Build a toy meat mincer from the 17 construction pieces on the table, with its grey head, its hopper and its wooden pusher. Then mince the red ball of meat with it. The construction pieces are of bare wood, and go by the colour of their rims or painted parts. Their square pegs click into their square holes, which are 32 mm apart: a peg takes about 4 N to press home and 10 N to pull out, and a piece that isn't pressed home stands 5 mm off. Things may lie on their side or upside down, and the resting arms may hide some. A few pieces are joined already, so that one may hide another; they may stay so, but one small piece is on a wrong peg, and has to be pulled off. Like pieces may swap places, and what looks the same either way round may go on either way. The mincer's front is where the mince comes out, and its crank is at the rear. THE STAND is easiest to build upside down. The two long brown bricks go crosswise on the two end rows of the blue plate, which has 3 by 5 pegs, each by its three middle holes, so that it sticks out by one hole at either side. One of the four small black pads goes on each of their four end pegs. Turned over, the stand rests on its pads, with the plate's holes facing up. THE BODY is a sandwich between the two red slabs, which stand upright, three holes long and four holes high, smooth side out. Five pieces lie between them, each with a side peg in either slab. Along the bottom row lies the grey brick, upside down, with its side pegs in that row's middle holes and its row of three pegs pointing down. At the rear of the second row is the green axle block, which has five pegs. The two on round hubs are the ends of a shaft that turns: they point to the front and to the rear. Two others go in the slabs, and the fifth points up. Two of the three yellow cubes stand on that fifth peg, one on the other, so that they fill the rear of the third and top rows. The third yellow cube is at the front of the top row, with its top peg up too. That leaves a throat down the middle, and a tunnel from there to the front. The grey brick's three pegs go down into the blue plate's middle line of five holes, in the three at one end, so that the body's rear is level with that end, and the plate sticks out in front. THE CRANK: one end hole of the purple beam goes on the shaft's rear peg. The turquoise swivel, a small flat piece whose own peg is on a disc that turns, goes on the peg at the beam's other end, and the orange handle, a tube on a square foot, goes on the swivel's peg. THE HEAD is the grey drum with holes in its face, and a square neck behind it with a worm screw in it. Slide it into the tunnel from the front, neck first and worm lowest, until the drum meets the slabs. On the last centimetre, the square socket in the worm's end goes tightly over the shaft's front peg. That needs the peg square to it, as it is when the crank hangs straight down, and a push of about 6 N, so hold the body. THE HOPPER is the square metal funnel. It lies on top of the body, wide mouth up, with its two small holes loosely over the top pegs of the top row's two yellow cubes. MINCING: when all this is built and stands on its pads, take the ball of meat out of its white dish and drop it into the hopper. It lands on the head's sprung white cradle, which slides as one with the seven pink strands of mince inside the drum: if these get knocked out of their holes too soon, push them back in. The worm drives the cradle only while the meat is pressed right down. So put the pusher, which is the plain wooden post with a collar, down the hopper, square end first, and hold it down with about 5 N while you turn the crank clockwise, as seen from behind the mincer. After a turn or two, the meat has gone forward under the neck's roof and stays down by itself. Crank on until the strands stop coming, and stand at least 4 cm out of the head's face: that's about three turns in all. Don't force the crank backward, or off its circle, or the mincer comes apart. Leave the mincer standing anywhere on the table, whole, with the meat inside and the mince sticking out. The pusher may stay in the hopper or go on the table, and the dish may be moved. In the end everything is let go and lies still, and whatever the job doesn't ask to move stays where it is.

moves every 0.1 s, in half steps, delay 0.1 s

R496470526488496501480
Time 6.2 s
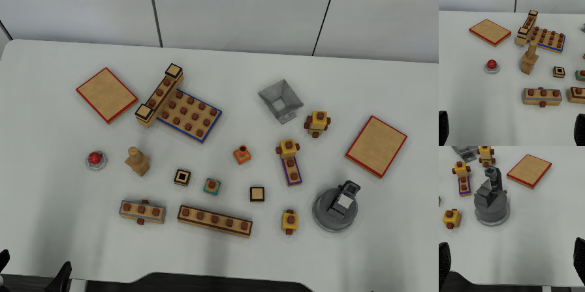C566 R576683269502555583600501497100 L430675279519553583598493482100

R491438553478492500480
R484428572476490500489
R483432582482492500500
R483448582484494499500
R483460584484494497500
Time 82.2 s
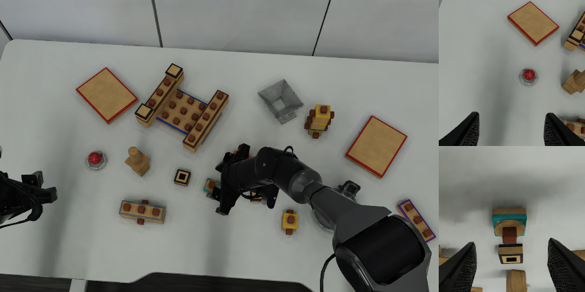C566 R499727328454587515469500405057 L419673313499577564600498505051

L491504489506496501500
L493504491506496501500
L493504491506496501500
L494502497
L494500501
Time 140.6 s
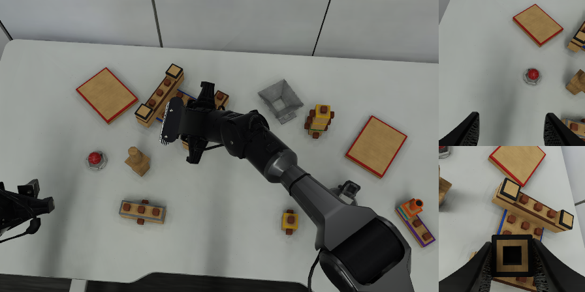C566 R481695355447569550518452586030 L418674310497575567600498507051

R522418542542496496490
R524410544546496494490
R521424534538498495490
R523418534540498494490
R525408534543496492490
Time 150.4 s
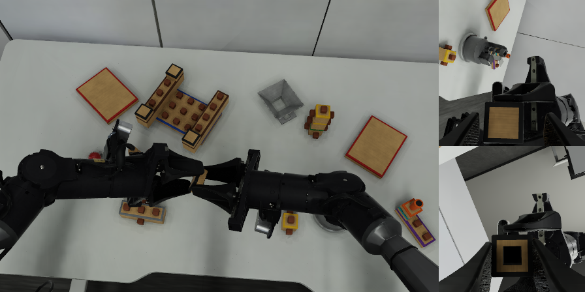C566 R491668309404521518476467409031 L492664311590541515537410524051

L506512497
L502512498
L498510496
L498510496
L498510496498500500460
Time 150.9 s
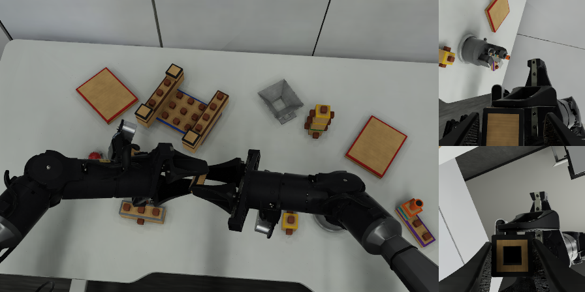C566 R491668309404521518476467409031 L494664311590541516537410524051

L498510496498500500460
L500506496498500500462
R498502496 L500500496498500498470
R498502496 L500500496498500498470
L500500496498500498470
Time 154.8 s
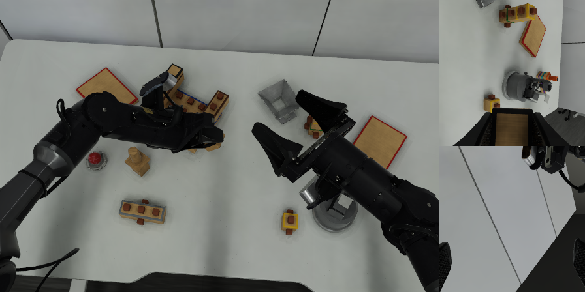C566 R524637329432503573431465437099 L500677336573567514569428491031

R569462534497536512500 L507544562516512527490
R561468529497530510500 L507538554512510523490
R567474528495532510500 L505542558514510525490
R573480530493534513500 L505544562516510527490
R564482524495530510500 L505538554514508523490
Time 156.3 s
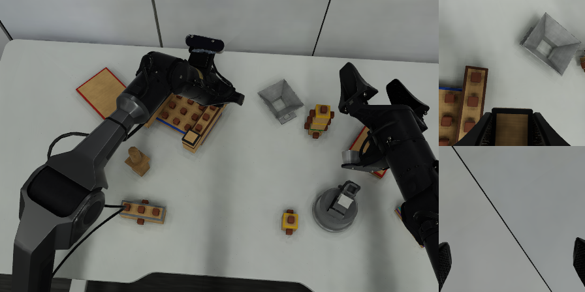C566 R560645346483519597416446496099 L503701370540587530587475457031

R559544511480526496500 L496548567523504528490
R547530504484520495500 L497536554518502522490
R545542506482518496500 L495550539514502517490
R545558510476516498500 L495562529509500511490
R543562512476516500500 L498566526509500509490
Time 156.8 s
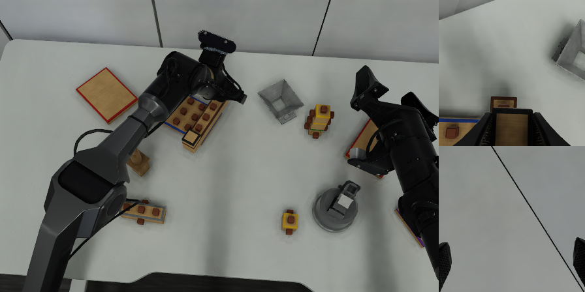C566 R569654348498531595416448515099 L503710380528588539587494451031

R543568510474516498500 L499550516507500505490
R543568508474516498500 L499528508
R539560507476516496500 L498510504
R539562505476516496500 L500502504
R538566503476516496500 L498502504
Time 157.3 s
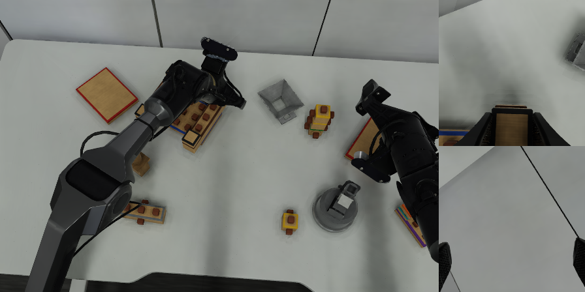C566 R578672349509551585419454537099 L503717382526587542587498450031

R536560503478514496500 L498504502
R536564501475512494500
R536566501473512492500
R532562501475510492500
R530566499473508492500
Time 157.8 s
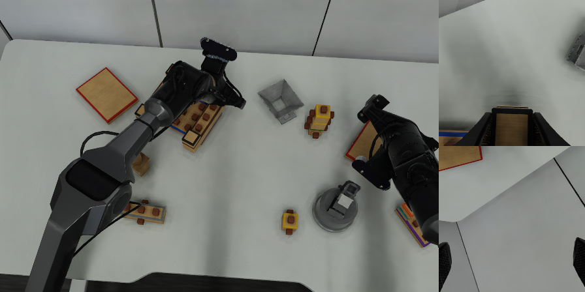C566 R584687348518567572421466551099 L503717382526587542587498451031

R530570499473508492500
R526564500475506492500
R524568504473506492500
R525572508473504490500
R523570510473502490500
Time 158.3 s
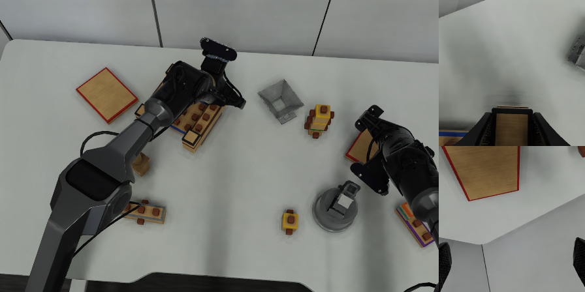C566 R588703347524579557423480560099 L502717382526587542587498451031

R521572512473498490500
R518572517475496490500
R516568519477496492500
R511548513485496493500
R511538513490496495500
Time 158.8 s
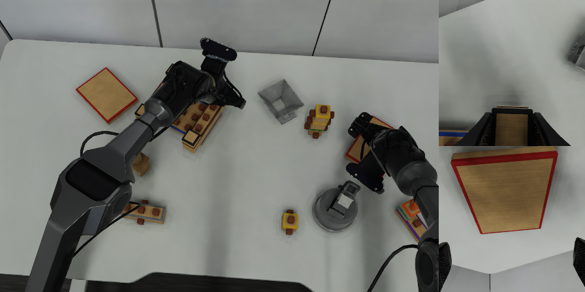C566 R591719350527586543421494561099 L502717382526587542587498451031

R511532513494498497500
R513528515496498496500
R513524513
R511518513500498496500
R511514513502496496500
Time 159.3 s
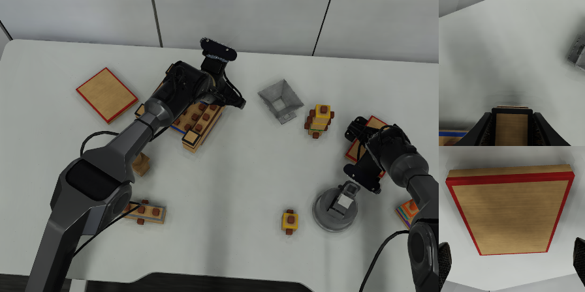C566 R592726350527588538420498561099 L502717382526587542587498451031

R509510515502496496500
R508508517
R508506517
R507506515
R507500513
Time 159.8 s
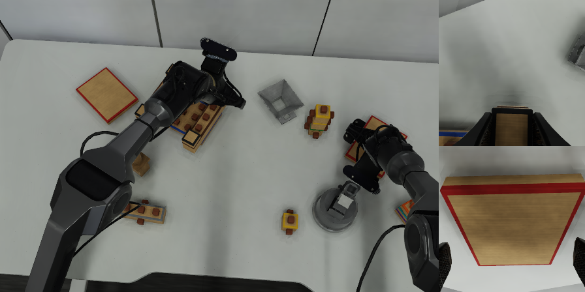C566 R592730351528589537420500560099 L503717382526587542587498451031

R505496512
R505492512
R505492512
R505492510
R505492510
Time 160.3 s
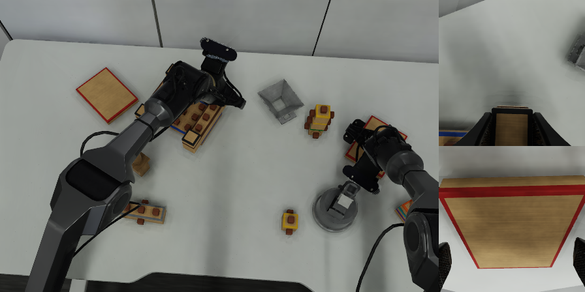C566 R593730351528588537420500560099 L503717382526587542587498451031

R505492510
R503494506
R500496504
hold
hold
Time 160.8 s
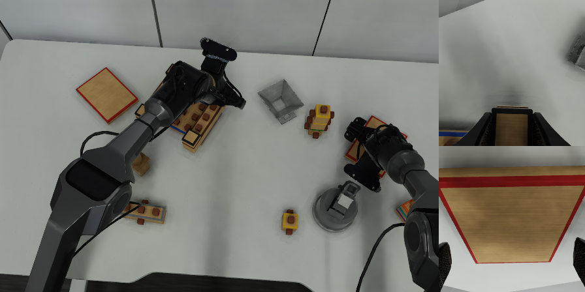C566 R593730353528588539419500559099 L503717382526587542587498451031

hold
L502502500
L502504498
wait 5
L500502502
L500506500
L500508500498500502490
L500512498
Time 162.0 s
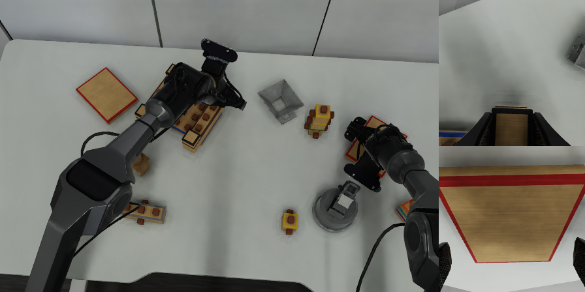C566 R593729353528588539419500559099 L503718382526587542587498451031

L500508500
L500506498
L500504498
hold
hold
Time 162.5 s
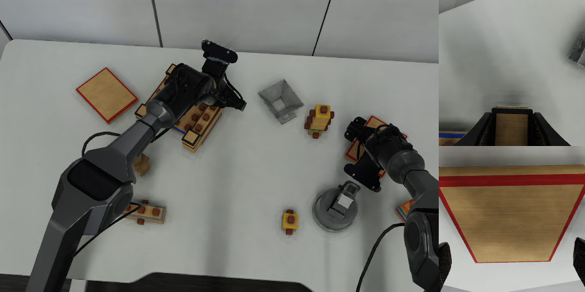C566 R593729353528588539419500559099 L503719382525587542587499451031

hold
L498512496496500502490
L495522492494500503490
L495530490494500505490
L493534489492500505490
L491542487490500505490
L491552485489500507490
L488560481487500509490
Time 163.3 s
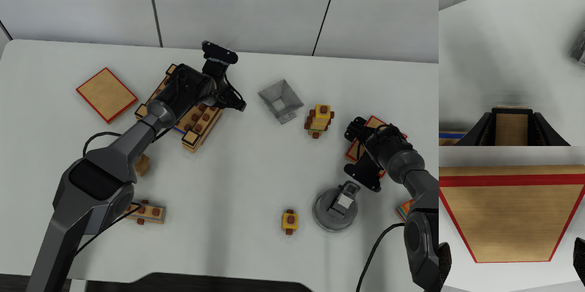C566 R593729353528588539419500559099 L503720382525587542587499451031

L486566479487500509490
L486562479487500509490
L486564477485500509490
L484570475483500510490
L484574473483500512490
L482580474483500512490
L481584472481500512490
L481590470479500512490
L479592470479500514490
L479590470479500514490
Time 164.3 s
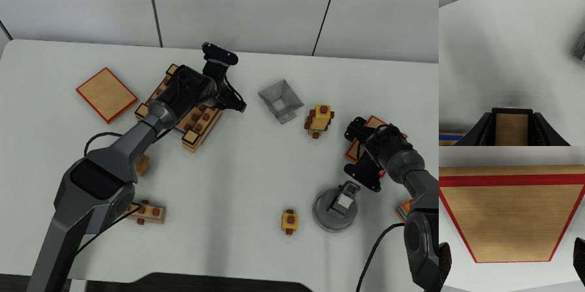C566 R593729353528588539419500559099 L503721382524588542587499451031

L479590470481500512490
L481590470481500512490
L479590470481500512490
L479590470481500512490
L479590470481500512490
L479590470481500512490
L479590470481500512490
R502510502 L479590470481500512490
R505518506 L479590470481500512490
R505524508 L479590470481500512490
R505520506 L479590470481500512490
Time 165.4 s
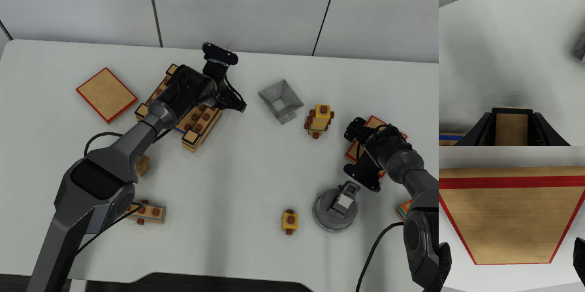C566 R593731353528588539419500559099 L503721382524588542587499451031

R507516505 L479590470481500512490
R507516507 L479590470481500512490
R507518507 L479590470481500512490
R507520507 L479590470479500512490
R505518506 L479590470481500512490
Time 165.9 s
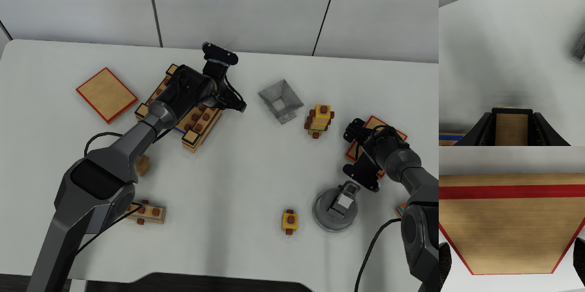C566 R594734354528588539419500559099 L503721382524588542587499451031

R504514504 L479590470481500512490
R504508504 L479590470481500514490
R504504502 L479590470481500514490
R502504502 L479590470481500512490
R502504502 L479590470481500512490
R502504502 L479590470481500512490
L479590470479500512490
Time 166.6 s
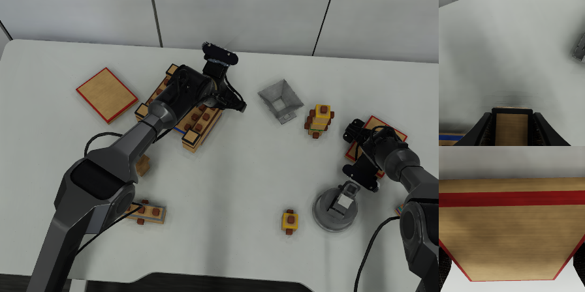C566 R594736355528588539419500559099 L503721382524588542587499451031

L479590470479500512490
L479590470481500512490
L479590470481500514490
L479590470481500514490
R500498500500500500460 L479590470479500512490
R500500500500500498460 L479590470479500512490
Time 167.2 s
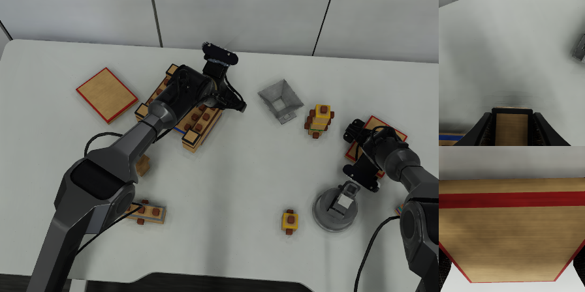C566 R594736355528588539419500559097 L503721382524588542587499451031

R500500500500500498460 L479590470481500512490
R500500498500500500460 L479590470481502514490
R498500498498500500460 L479590470481500514490
L479590470481500512490
L479590470479500512490
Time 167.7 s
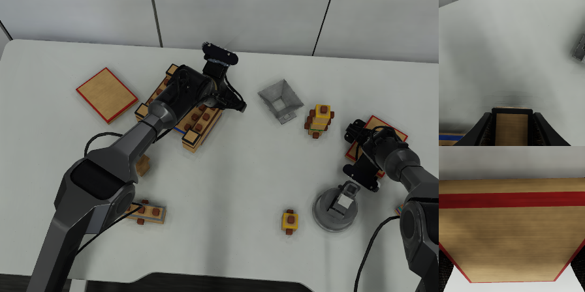C566 R595736355529587539419500559095 L503721382524588542587499451031

L479590470479500512490
L479590470481500512490
L479590470481502514490
L479590470481502514490
L479590470481500512490
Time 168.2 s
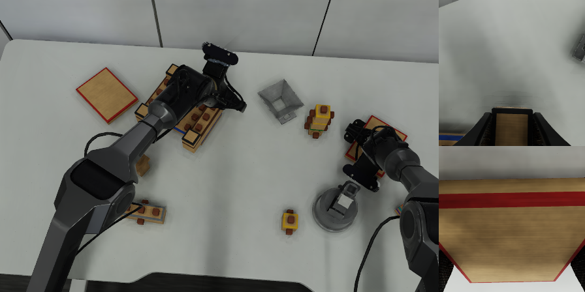C566 R594736355528588539419500559095 L503721382524588542587499451031

L479590470479500512490
L484572475485500509490
L488554481489500507490
L491540487491502507490
L495524490494500505490
L498508496498500502490
L502492502502500500490
L502494502502502500521
L502496500500502500521
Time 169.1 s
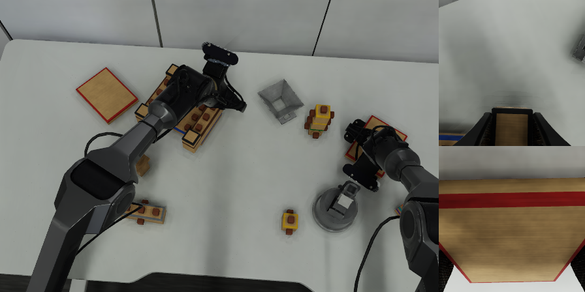C566 R594736355528588539419500559095 L503721382524588542587499451032

L500498500500502500518
hold
hold
hold
hold
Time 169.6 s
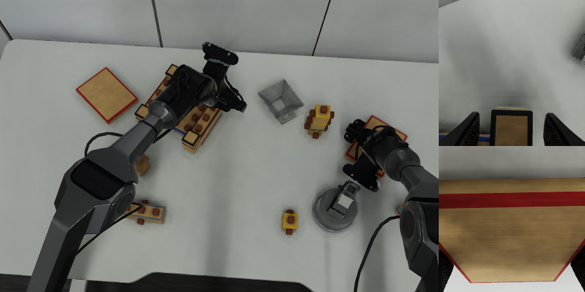C566 R594736355528588539419500559095 L503721382524588542587499451051

R500472500 L495478494
R500446500 L491456487500498498500
R500420498508502501490 L484454481493492493500
R498402500516502503490 L478462478487488487500
R496396498520504502490 L474476478480484484500
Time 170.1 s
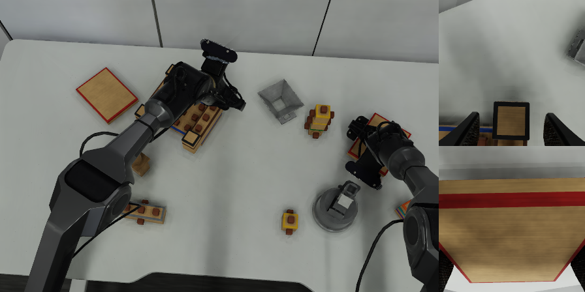C566 R595729354529587539420499560095 L502716380525588541587498451051

R495430494514504501490 L476490482483486487500
R493434489516504503490 L476494484483484487540
R489430485519506506490 L476492482483482485540
R487414485525506506490 L476490480480480484534
R489430493520504504490 L482490483485486487515
